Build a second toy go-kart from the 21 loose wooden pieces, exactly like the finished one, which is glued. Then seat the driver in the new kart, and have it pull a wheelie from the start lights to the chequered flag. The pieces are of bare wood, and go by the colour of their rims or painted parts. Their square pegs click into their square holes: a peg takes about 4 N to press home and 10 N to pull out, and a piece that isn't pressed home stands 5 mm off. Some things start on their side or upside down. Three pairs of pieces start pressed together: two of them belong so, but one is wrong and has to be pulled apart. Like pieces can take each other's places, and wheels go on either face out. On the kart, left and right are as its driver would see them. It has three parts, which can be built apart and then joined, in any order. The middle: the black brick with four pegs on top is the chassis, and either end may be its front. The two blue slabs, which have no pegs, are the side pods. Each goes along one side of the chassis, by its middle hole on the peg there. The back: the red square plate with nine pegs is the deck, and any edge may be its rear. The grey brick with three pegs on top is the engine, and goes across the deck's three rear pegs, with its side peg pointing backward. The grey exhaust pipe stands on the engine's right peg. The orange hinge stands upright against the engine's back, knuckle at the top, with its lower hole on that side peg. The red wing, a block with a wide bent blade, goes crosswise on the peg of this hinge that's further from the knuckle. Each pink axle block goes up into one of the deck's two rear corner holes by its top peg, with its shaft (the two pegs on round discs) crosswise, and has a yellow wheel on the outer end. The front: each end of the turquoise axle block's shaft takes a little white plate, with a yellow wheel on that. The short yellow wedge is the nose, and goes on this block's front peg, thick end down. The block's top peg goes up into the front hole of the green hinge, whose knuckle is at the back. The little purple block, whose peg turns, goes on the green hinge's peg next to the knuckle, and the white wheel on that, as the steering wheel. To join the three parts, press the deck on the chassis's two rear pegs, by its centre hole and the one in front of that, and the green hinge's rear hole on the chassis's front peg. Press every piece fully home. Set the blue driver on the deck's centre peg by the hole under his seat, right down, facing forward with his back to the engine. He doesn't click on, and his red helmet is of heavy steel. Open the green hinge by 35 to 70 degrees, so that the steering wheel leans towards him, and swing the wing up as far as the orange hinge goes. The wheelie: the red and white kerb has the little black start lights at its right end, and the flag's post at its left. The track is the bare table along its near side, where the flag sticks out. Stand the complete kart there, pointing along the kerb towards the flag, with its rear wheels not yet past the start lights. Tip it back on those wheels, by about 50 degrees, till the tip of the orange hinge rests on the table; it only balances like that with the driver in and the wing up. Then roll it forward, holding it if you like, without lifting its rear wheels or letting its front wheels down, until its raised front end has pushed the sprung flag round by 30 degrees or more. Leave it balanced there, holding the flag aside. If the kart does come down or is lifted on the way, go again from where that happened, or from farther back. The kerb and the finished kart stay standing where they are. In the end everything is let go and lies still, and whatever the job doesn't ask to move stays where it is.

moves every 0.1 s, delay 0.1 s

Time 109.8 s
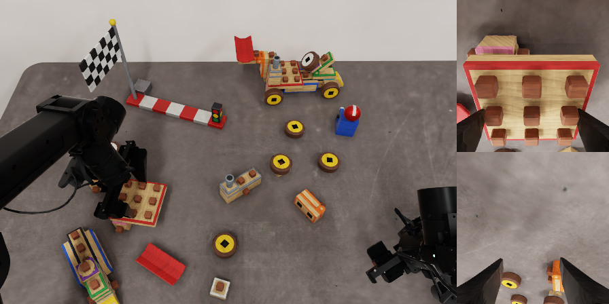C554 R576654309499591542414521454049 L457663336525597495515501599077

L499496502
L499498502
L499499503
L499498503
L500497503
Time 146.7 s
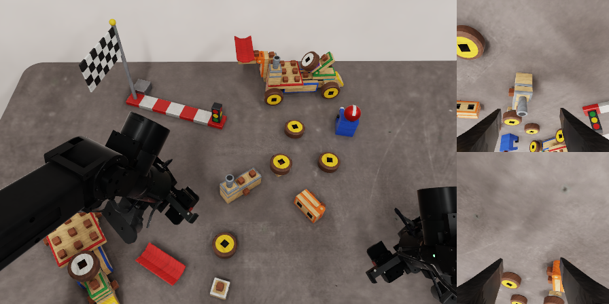C554 R576654309499591542414521454049 L484645331535587534430500572050

L522509513500506499500
L519511511500505499500
L519514512500506500500
L519516511500506500500
L516513508500505500500
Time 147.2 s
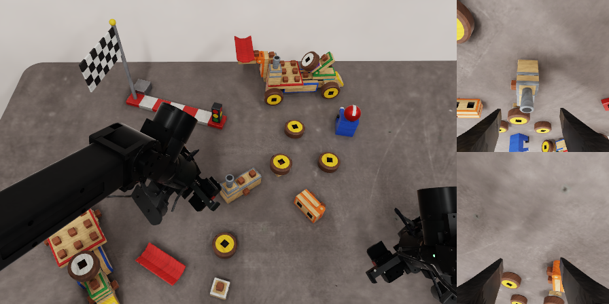C554 R576654309499591542414521454049 L493650339538587532436500577050

L513510507500505499500
L511509506500504499500
L507507503
L504508501
L504509500
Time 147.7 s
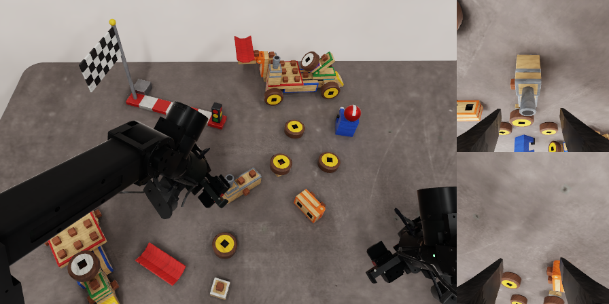C554 R576654309499591542414521454049 L498654342540586531440499580050

L504512500
L504514499
L503514499499502501500
L503511499
L502508498
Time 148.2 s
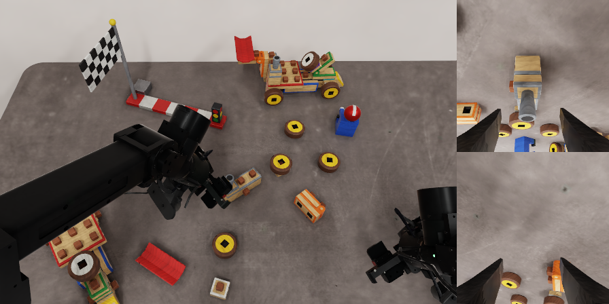C554 R576654309499591542414521454049 L499656343541586531441499580050

L501507498
L501506498
L501506498
L501507498
L500505498
L500503498
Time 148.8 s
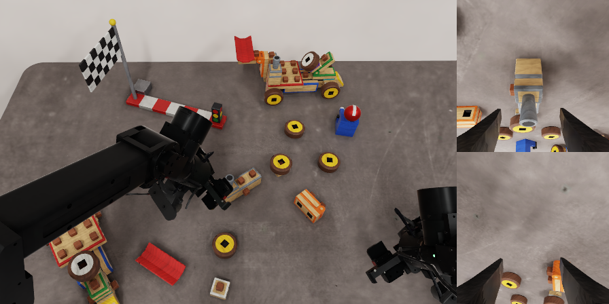C554 R576654309499591542414521454049 L499658343540586530441499581050

hold
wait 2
L502505501
L505509502499501500500
L507513503
L507512504
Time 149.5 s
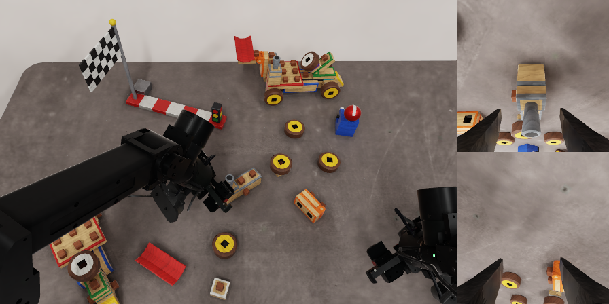C554 R576654309499591542414521454049 L500661343540587528442500581050

L506506505
L505504505
L505504505
L505505504
L504504504
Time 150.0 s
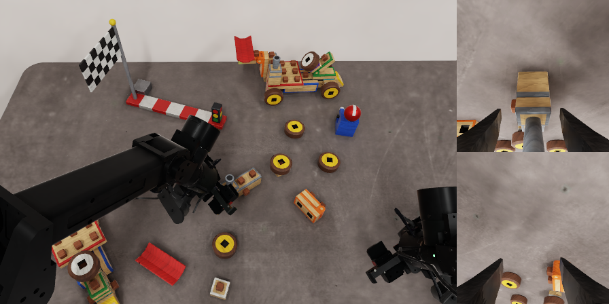C554 R576654309499591542414521454049 L502665344541587528443500582050

L504503505
L504503505
L503502504
L501500503
L501499503
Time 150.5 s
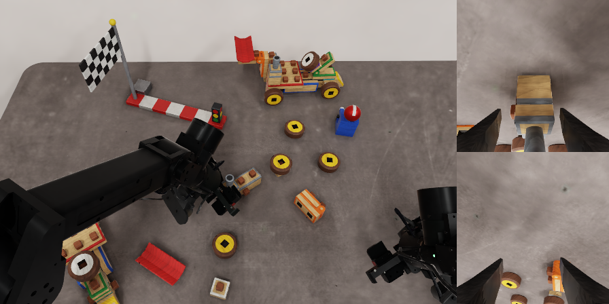C554 R576654309499591542414521454049 L504668345541587528443500582050

L501499503501499500489
L500499502501499500489
L500498502501499500494
L500499502
hold
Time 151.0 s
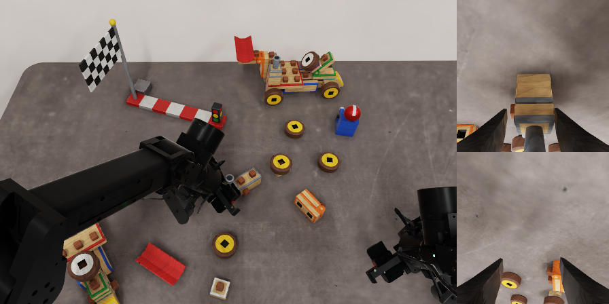C554 R576654309499591542414521454049 L504668345541587528443500582040

hold
L500499501500500500479
L500499501500500500479
L500500500500500500488
L500500500500500500488
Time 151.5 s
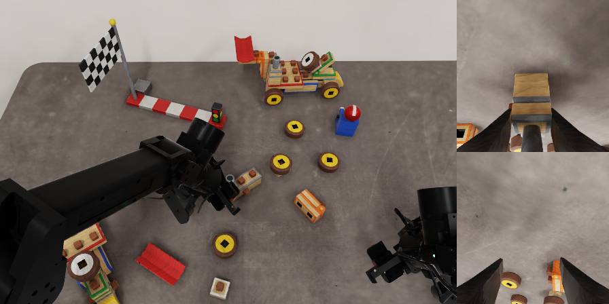C554 R576654309499591542414521454049 L504668345541587529443500582031

L500500500500500500488
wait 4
L500492500
L500483501
L500474499505509503490
L500469498510517507490
L501472493517530513490
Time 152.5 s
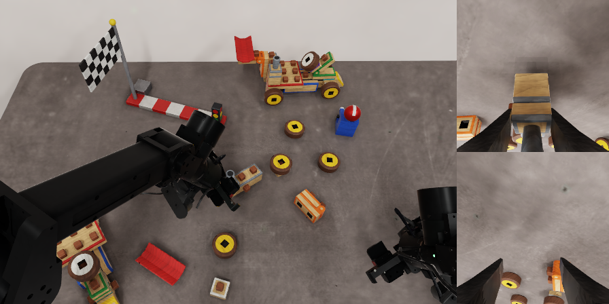C554 R576654309499591542414521454049 L504662346540587529447496585031

L501479488521540518490
L501483485523546521490
L501484485524547521490
L502485484524548522490
L502486483524548522490
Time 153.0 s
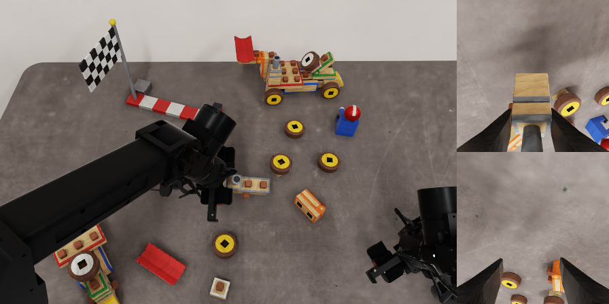C554 R576654309499591542414521454049 L506653340536588531513462592031

L501489481523548523490
L501490481522547524490
L501491481521547524490
L501492480521548525490
L501492481520548525490
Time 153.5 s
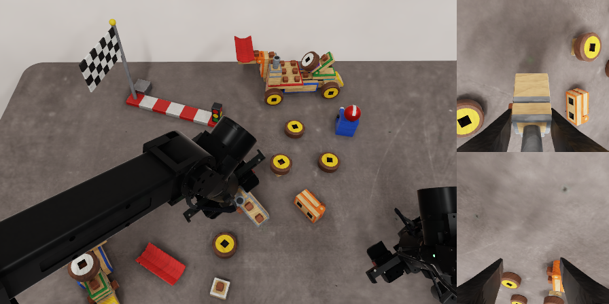C554 R576654309499591542414521454049 L508649330529589534582458539031

L501493481520548525490
L501494481519548525490
L501493481518548526490
L502494481517548526490
L501495481517548526490
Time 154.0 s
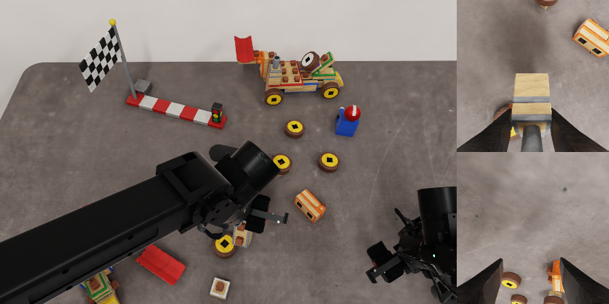C554 R576654309499591542414521454049 L510646320522590537592494461031

L502495482516548526490
L502497481515548527490
L502498481514547527490
L503499481513547527490
L502500482512547528490
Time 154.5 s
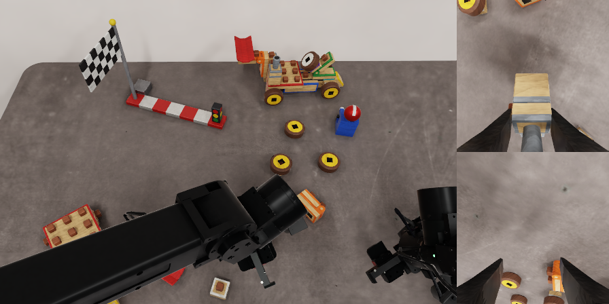C554 R576654309499591542414521454049 L513646310514590541532535412031

L502502482511548528490
L502505482510548529490
L502507482510548529490
L502511482509547530490
L502512484508547530490
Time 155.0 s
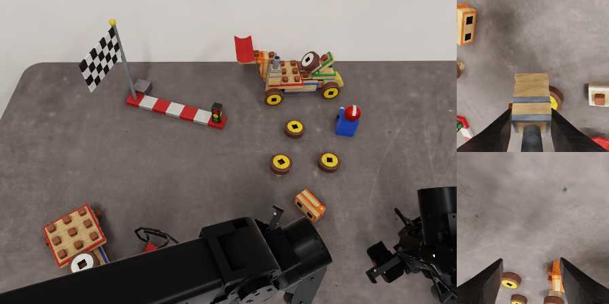C554 R576654309499591542414521454049 L515647301507589546448542426031

L501517485507547530490
L500520487506547531490
L501528491505542528490
L500534494504537525490
L500529498503523515490
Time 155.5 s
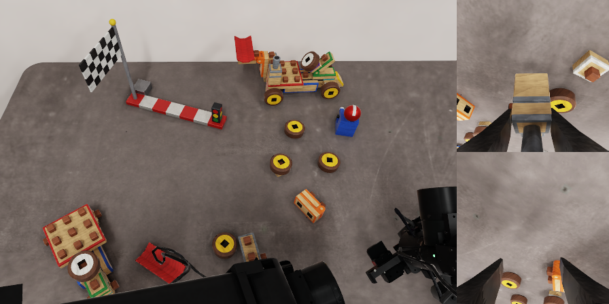C554 R576654309499591542414521454049 L516658294500587549402509485031

L500521500501510506490
L501509501501503501490
L500503501
hold
L498500500
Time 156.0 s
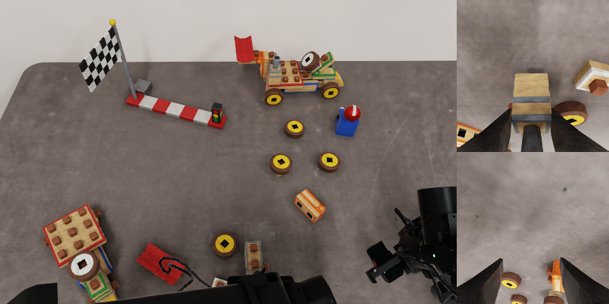C554 R576654309499591542414521454049 L516665294500587549400501498031

L498500500
L498500500
L498501500
L498501500
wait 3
L499503500
L499505500
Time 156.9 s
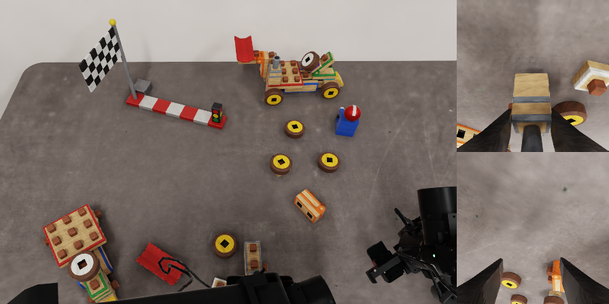C554 R576654309499591542414521454049 L516665294499587550400500499031

L500505500
L501505501501501499490
L501506501
L501505501
L502503501
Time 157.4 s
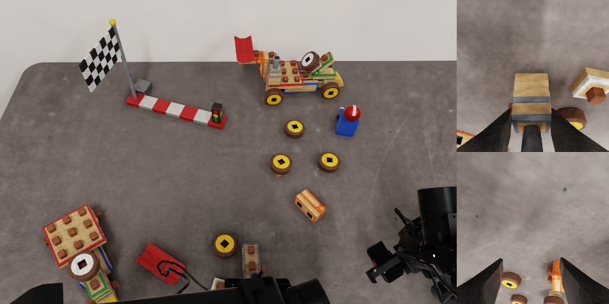C554 R576654309499591542414521454049 L515668294499587550400499499031

L501502500
hold
hold
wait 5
R490497503497487497500
R481494507494474493500
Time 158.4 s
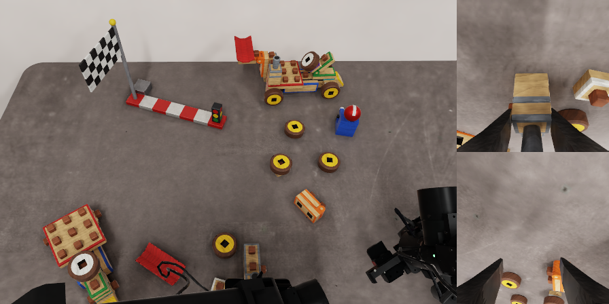C554 R575654309499591542415521452049 L515668294500586550400500500031

R470491510491459491506
R465490510490452490506
R462491508490448490506
R462493506490447490500
R461495503491447491500
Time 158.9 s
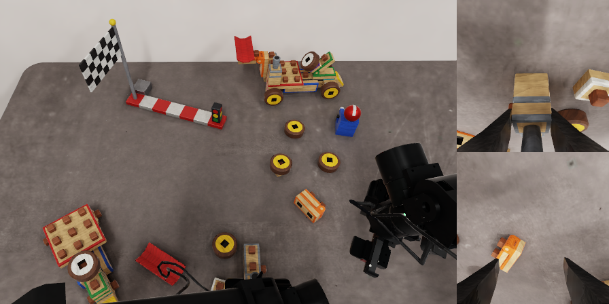C554 R562650314490596527459521411056 L515668294500586550400500500031

R461497501491447492500
R460499498491446494500
R460501496491446495500
R460504493491446497500
R460507491491446498500
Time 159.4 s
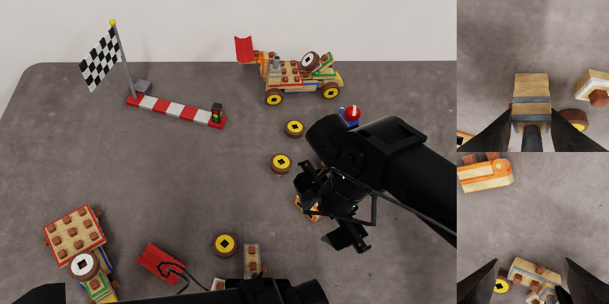C554 R542649315488599503543508410057 L515668294500586550400500500031

R460512487491446499500
R459516485491446500500
R461525481490448501500
R463532479490451502500
R478529485493469502500
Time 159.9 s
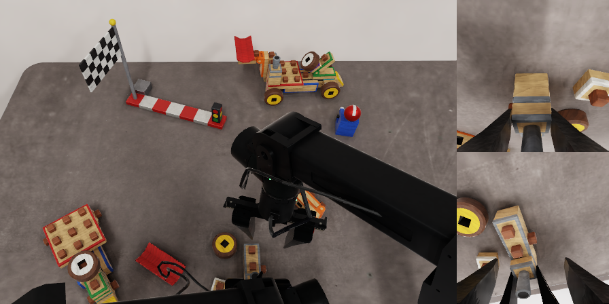C554 R520657308497598479598499481057 L515668294500586550400500500031

R492522492497485502500
R500511499500496501500
R500506500
R500502500
hold
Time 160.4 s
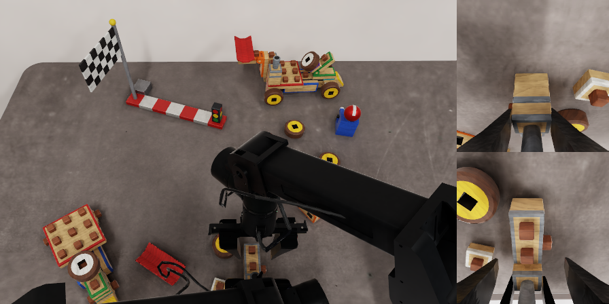C554 R516664305499597475600501501057 L515668294500586550400500500031

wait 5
R501506498499499498500
R501511496
R501516495
R499517497
R498513499
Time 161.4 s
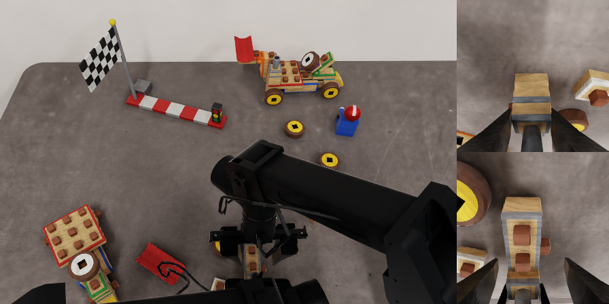C554 R517669303502596474600499502057 L515668294500586550400500500031

R498510500
R499509500
R499509499
R499508499
R498508499
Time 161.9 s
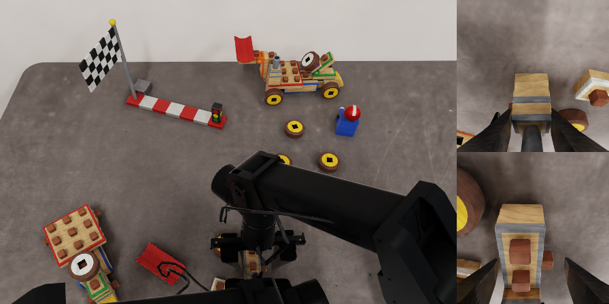C554 R517673302502597474600499503057 L515668294500586550400500500031

R499508499
R499506499
R499503500
R498502500
R499502500500501500493
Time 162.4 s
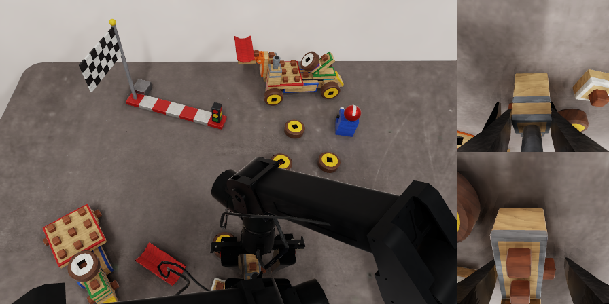C554 R517676301502597474600499503057 L515668294500586550400500500031

R499501500500501500493
hold
hold
hold
hold
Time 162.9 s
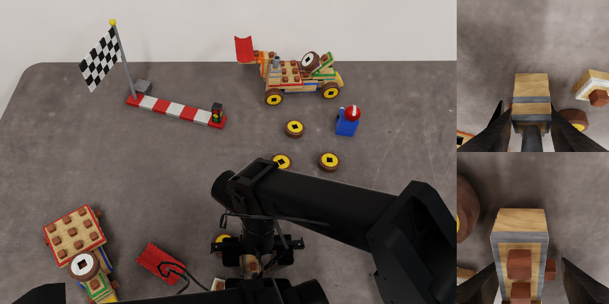C554 R517676301502597474600499502051 L515668294500586550400500500031

R499500500500500500479
R499500500500500500479
R500500500500500500488
R500500500500500500488
R500500500500500500488
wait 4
R501504502501500499490
R502508504502500498490
R502510504502499498490 L501499501
R503513505503499497490 L501497502502500499490
R503512505503499497490 L502495504
R503511506503499498490 L503493505504499499490
R503511506503499498490 L503493505504499499490
R503512505503499497490 L503491507505499498490
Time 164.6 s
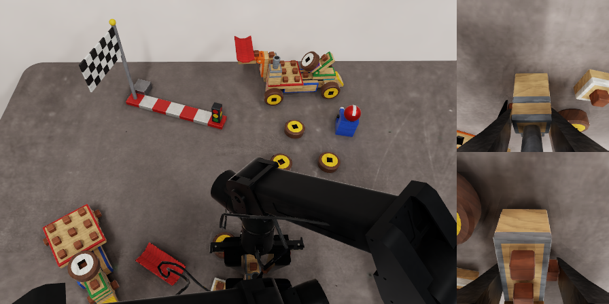C554 R517676301501597474600499502042 L516668294500586551400500500031

R503512506503499497490 L504488508505499497490
R503511506503499498490 L504489508505499498490
R503511506503499498490 L504489508505499498490
R503512506503499498490 L504489508505499498490
R503512505503499497490 L504489508505499498490
R503512506503499497490 L504489508505499497490
R503511506503499498490 L503490508505499498490
R503511506503499498490 L503490508505499498490
R503512506503499498490 L503490507505499498490
R503512505503499498490 L503491507505499498490
R503511506503499498490 L503492507505499498490
R503512506503499497490 L503492507505499498490
R503512505503499497490 L502493507504499498490
R503511505503499498490 L502494506504499498490
R502511502 L502501503
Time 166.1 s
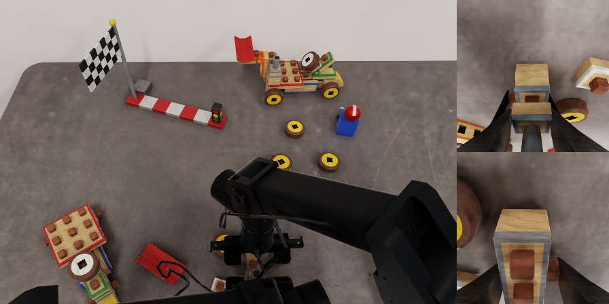C554 R517676302502597476600499502042 L517663297502581558400504499031

R502512502 L494523485489503505490
R502511502 L493522485489503505490
R502511502 L495519485490503504490
R502511502 L498513487492502502490
R502511502 L501508490494502500490
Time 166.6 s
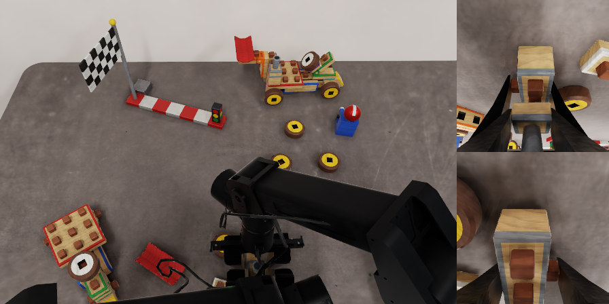C554 R517676302502597476600499502042 L516664298501581558400502498031

R502511502 L501504493496501500490
R502511502 L501502496
R502511502 L501501498
R502511502
R502511502
